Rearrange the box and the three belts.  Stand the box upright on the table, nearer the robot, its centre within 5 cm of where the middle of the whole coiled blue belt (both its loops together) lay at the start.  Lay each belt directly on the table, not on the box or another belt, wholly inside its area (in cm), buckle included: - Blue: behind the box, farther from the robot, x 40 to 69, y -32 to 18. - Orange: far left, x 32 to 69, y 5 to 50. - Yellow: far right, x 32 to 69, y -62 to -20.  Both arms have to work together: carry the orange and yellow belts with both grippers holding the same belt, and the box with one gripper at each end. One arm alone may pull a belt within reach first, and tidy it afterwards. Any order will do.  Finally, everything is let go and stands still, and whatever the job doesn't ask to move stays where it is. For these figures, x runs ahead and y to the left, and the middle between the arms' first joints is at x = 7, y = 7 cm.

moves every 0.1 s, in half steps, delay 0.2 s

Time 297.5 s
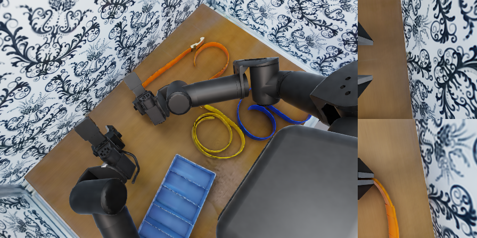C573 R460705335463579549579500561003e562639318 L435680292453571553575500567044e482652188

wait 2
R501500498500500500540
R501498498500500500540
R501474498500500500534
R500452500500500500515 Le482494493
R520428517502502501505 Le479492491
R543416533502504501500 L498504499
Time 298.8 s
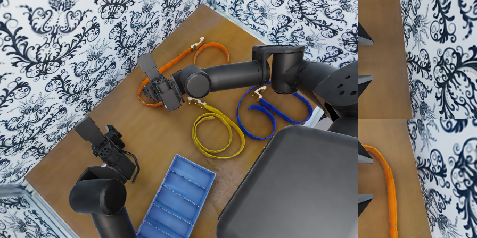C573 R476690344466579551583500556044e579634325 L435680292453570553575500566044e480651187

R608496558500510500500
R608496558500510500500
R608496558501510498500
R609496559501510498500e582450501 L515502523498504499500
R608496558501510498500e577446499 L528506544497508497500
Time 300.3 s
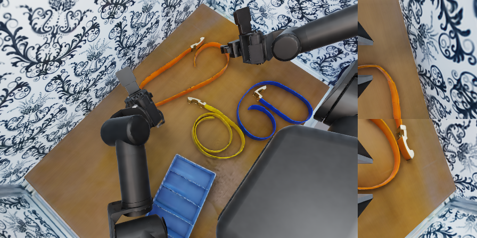C573 R552690387477578558593500537044e623587335 L461689331468578553585499553044e479643221

L494502498
L497502497
L497502497
hold
hold
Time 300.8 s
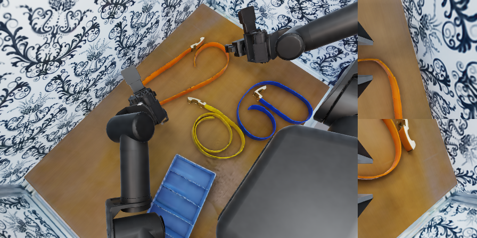C573 R556691388478578558593499536044e622585335 L462691332467579553585500552044e477642222

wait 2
R497526503 L496526505
R495550506 L493550512
R494556511 L494560511
R492548516 L497554513e489486517
R493540515502502501460 L497546510500502500460
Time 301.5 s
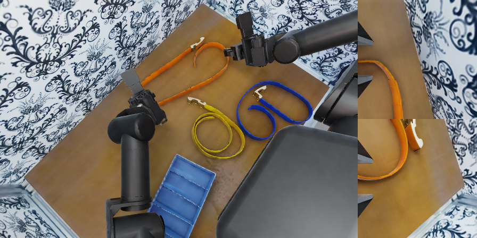C573 R555698387478579557593499538044e624592333 L460697333467579553585500553044e477641223

R493534512502502501460 L494540508499502502460
R495518506499502502467 L496522505499500502467
R496504505499502502486 L500504503499502502487
hold
hold
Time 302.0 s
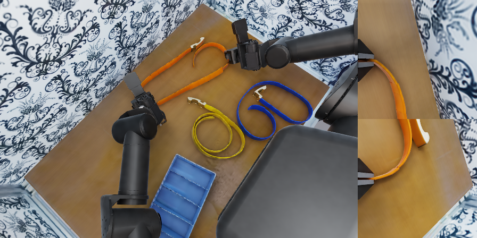C573 R554706389478579557593500537003e623604329 L460706336468579553585500552005e475638226

hold
hold
R495484503503498500498 L500478497504498501497
R486468504504496501498 L498456496507498504497
R475442508507492504498 L499422494513498506497
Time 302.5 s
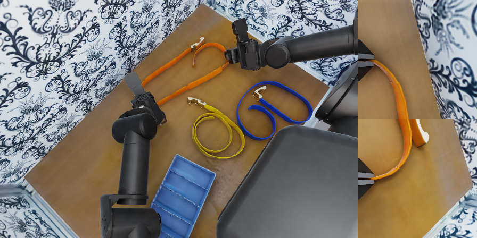C573 R554706389478579557593500536003e623604329 L460706336468579553585500552004e475638227

R468424510509490505498 L501398493516496508497
R465414510510488503498 L502384494519496511497e468502463
R464416509510488503498 L504382493519498511497e469496469
R464416509510488503498 L501382493518498512497
R464416509509488505498 L502380494519496511498
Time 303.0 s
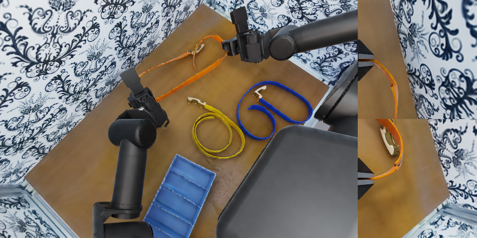C573 R547690391471574560590500543003e623592334 L459684333460569560583501555004e470640218

R462414508509488505498 L502380494521496509498
R462414508509488505498 L502382491519498511498
R462414508511486506498e470414511 L499380492519498511498
R462414508511488506498e471418507 L501378493519496511498
R465420505507488504498 L501378493519496511498
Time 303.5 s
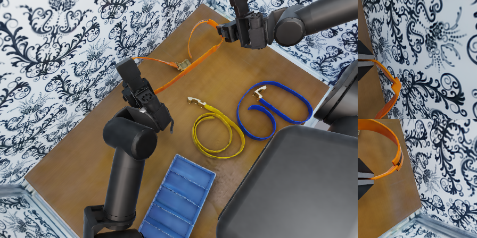C573 R538669394462568562585500552003e619574337 L459655330451554568581501558003e465639214

R462418505509488505498 L502380494519498511498e480478512
R470428509509490505498 L501400496515498510498e480478512
R476446504505492504498 L500422497512498507498
R489472504 L501460498507500504498
R494488501 L502480501
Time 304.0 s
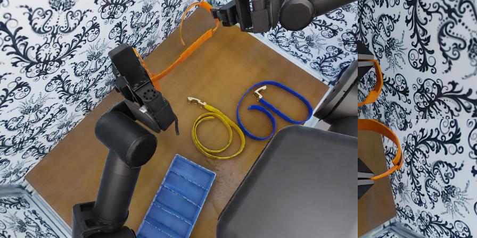C573 R531652395454563563580500560003e615559337 L458630328444541572579501561003e462636216

L502494501
L502494501
L502494501
L502494501
L502496501
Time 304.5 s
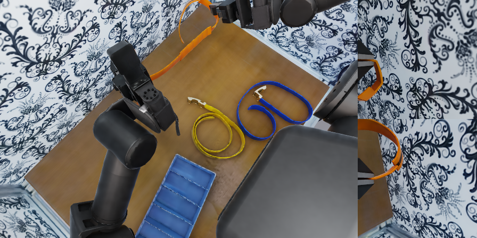C573 R529648396452562562579500561003e614556337 L458626328444538573579500561003e461635216

hold
hold
hold
hold
hold
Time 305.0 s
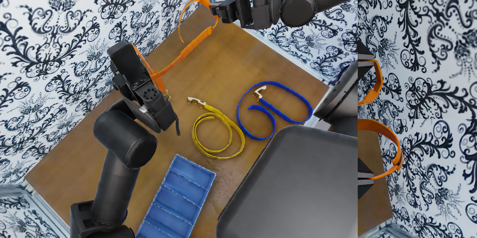C573 R529648395452562562579500561003e614556337 L458625328444538574579500561003e461635216

hold
hold
hold
hold
hold
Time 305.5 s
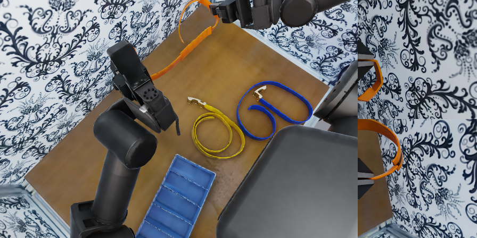C573 R529648395452562562579500561003e614556337 L458625328444537574579500561003e461635216

hold
hold
hold
hold
hold
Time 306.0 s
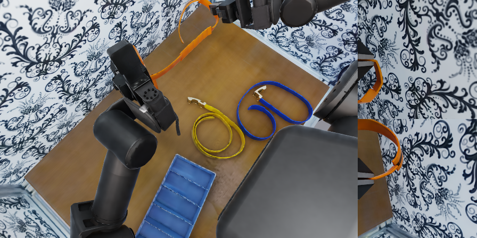C573 R529648395452562562579500561003e614556337 L459625328444537574579500561003e461635216

hold
hold
hold
hold
hold
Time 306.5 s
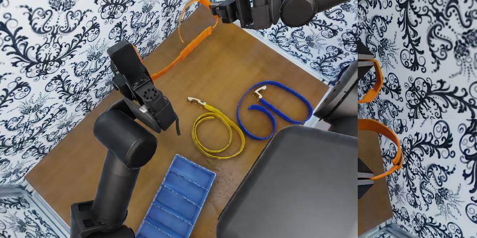C573 R529648395452562562579500561003e614556337 L459625328444537574579500561003e461635216

hold
hold
hold
hold
hold
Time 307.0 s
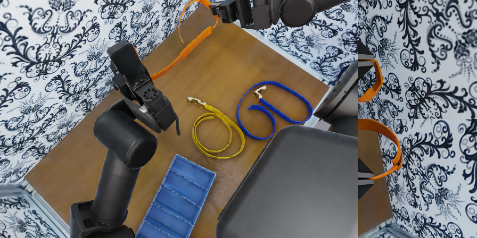C573 R529648395452562562579500561003e614556337 L459625328444537574579500561003e461635216

hold
hold
hold
hold
hold
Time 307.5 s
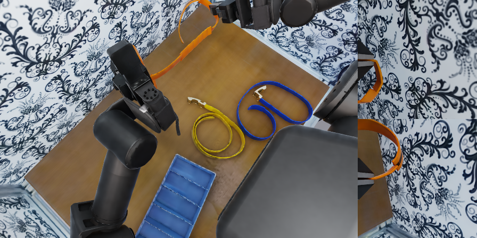C573 R529648395452562562579500561003e615557336 L459625328444537574579500561003e461635216

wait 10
Re521522497
Re540544489
Re547558487
Re544562485
Re542572483
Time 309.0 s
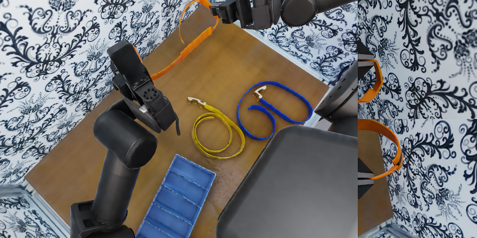C573 R530648395453562562579499561003e618561335 L459625328444537574579500561003e461635216

R493504496e538576485
R492512491e534582484
R490514490e535590482
R486514489e534600481
R480514486500494497498e532612480
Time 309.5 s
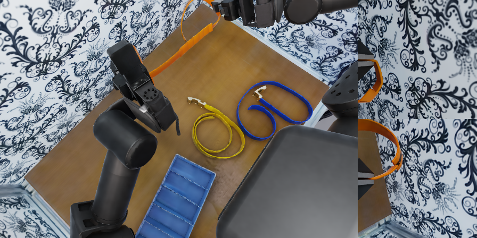C573 R531647397453561564580500559003e625568333 L459625328444537574579500561003e461635216

R476514485500494497498e532628477
R473514483500492497498e530650473
R470514483500492497498e528672469
R467514483500492497498e525694464
R466514482501490496498e520718457
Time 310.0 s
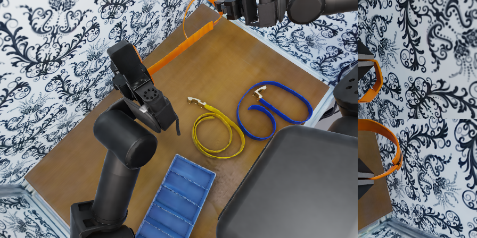C573 R534646398454561565582501558003e628572331 L459625328444537574579500561003e461635216

R463514482499490494498e512740451
R460514482499490494498e505762444
R464506483500492497498e497780435
R469504487500492500498e486796426
R473504488500494500498e475814417
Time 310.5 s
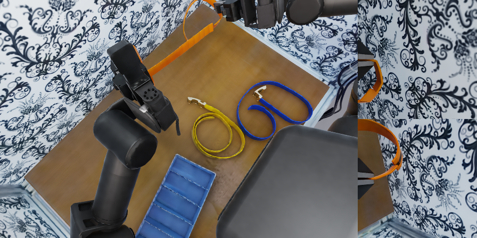C573 R533648397454561564581500558003e629576330 L459625328444537574579500561003e461635216

R475504490e473806420
R476504488e470800420
R478504489e469792422
R475504490e467786424
R472506487e463778428
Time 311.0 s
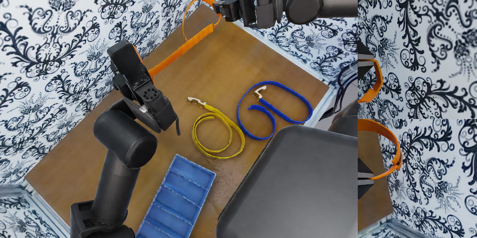C573 R533648397454561564581499559003e631581329 L459625328444537574579500561003e461635216

R467508486e460772433
R464508483499494502498e456764437
R460510482497494503498e452754442
R451512480497492503498e447742448
R442514476496492505498e439730457
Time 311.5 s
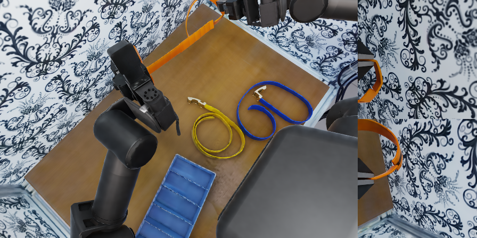C573 R536646398455561565581497558003e633587325 L459625328444537574580500561003e461635216

R431516474496490505498e434714466
R421518471495488506498e430694475
R412516468495488506498e426674486
R407514467495486506498e425652493
R406510469496486507498e429628501
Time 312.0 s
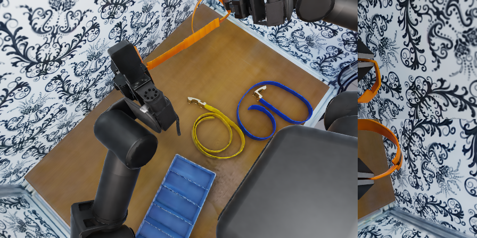C573 R541647399458562567583496556003e635599320 L459625328444538574580500560005e461635216

R408506470496486507498e434602508
R412502471498486506498
R424496476498486506498
R446496484500490503498e464538509
R461498488499492502498e469540503
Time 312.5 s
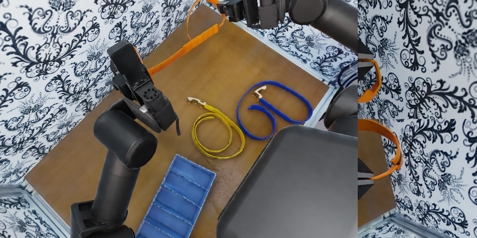C573 R535649397456562565582499558003e630612318 L459625328444537574579500561004e461635216

R456498484500492503498
R455494486500492503498
R456496484500492503498
R468498489500492500498
R479498493
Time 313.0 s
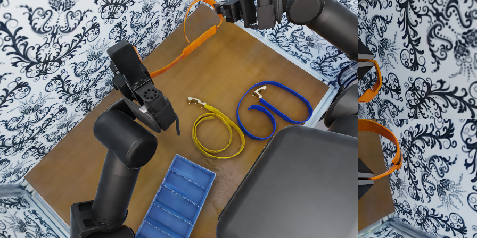C573 R533648397454562564581499559003e628616318 L459625328444537574579500561004e461635216

R488498495
R494500498
hold
hold
hold
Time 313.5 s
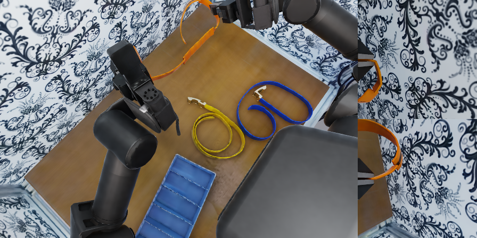C573 R530648396453562563579499561003e627616320 L459625328444537574579500561004e461635216

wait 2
Re512476507
Re520448517
R503504500e523432519
R504504501e519428521
Re516420524
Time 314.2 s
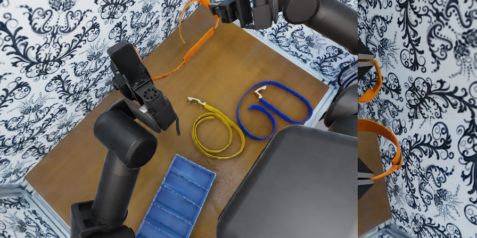C573 R529648395452562562579500561003e628610321 L459625328444537574579500561003e461635216

Re511412527
R494504495e504408529
R492504494e496408530
R488504493e489406532
R485502493e482404534
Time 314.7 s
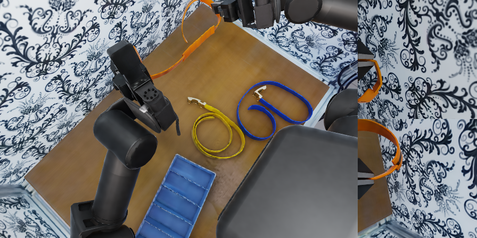C573 R531648396453562563580498560003e632596325 L459625328444537574579500561003e461635216

R482502493e476400535
R475504490e470394540
R469506487498496506498e467406540
R464508483498496506498e465416539
R458510481495496506498e465424539
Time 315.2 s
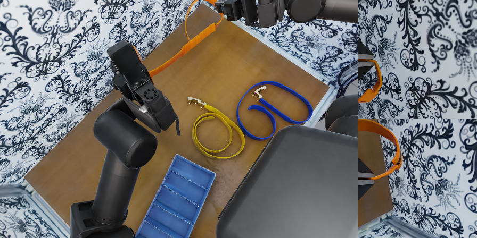C573 R534647398455562565581496559003e633588326 L459625328444537574579500561003e461635216

R455512479495494506498e464434537
R454512477495494506498e465442536
R452514476494494508498e466452534
R451516475494494508498e466460532
R461514478495496506498e473468527
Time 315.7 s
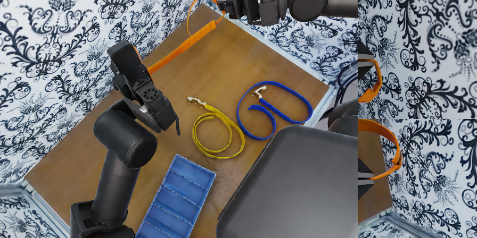C573 R535646398456561565581496559003e632583327 L459625328444537574579500561003e461635216

R470512483496496505498
R474510484496496505498
R479508488e487488513
R481502492e488486511
R482506490
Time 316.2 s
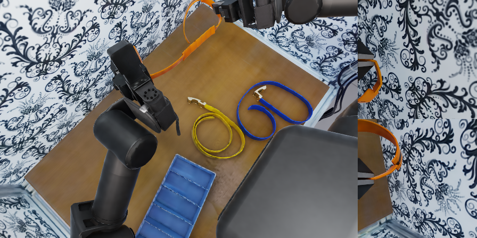C573 R532648397454562564580497560003e630580330 L459625328444537574579500561003e461635216

R481508489
R481506489
R488504493
R493502496
R494500498
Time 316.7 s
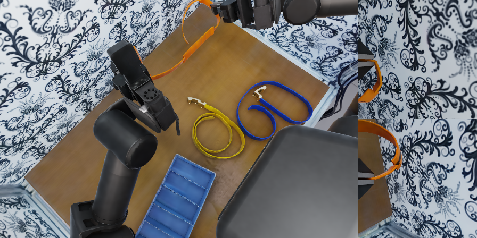C573 R530648396453561563579499561003e629578331 L459625328444537574579500561003e461635216

hold
hold
hold
R480502483500496500498 L479494491502494501498
R460502467500492500498 L460490480505486504498
